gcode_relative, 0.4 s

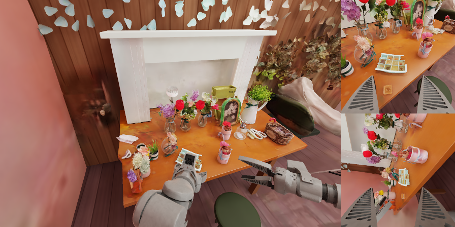R 434 -299 142, 58 75 -31, -8 -33 -94, 119. L 440 -72 124, 71 -26 -66, -34 -94 0, 119. Base. Camera 50 24 681, 84 0 -54, 0 -100 0

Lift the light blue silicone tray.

T2 G91 G1 X0.0 Y0.0 Z0.0 A0.0 B0.0 C0.0 S118.7
M100 (base) 18.4 6.8 -0.7
